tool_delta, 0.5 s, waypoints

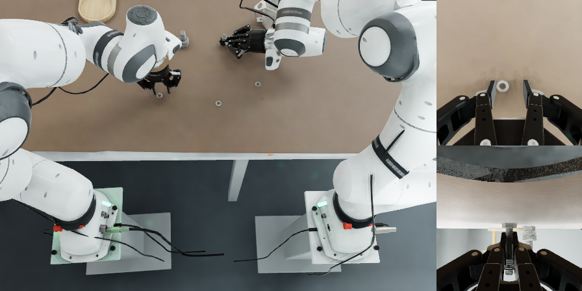R 35 961 776, -85 41 33, -36 1 -93, 10. L -168 961 579, -1 100 1, 100 1 10, 42. Camera 985, 1 93 37, 100 -2 0

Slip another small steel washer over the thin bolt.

R506501501499502500490 L492490515500498502501
